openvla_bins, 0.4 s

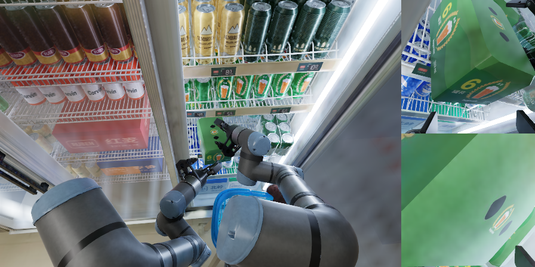R 104 -27 989, -31 -21 93, -74 -56 -38, 88. L 42 141 917, 44 -28 86, 77 -37 -52, 87. Camera 890, 0 -60 -80

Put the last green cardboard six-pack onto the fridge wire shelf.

115 128 128 128 128 128 255 124 132 130 126 125 127 255
